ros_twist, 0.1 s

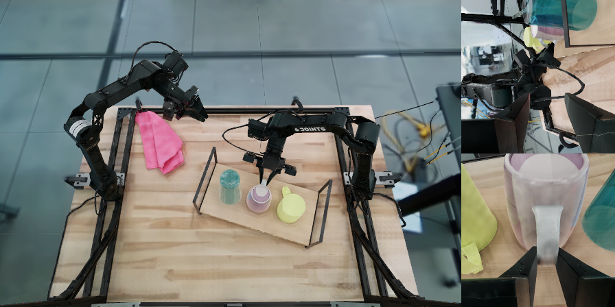R 19 -105 92, -73 25 -63, 32 95 1, 17. L 191 103 250, -50 -78 -38, 19 33 -92, 35. Camera -303 13 1038, 42 0 -91, 0 -100 0

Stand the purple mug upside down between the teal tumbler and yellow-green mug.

right_twist: {linear: {x: 0.002, y: 0.002, z: 0.004}, angular: {x: 0.04, y: -0.01, z: -0.01}}
right_gripper: {position: 0.000}
left_twist: {linear: {x: 0.000, y: 0.000, z: 0.000}, angular: {x: 0.00, y: 0.00, z: 0.00}}
left_gripper: {position: 0.037}
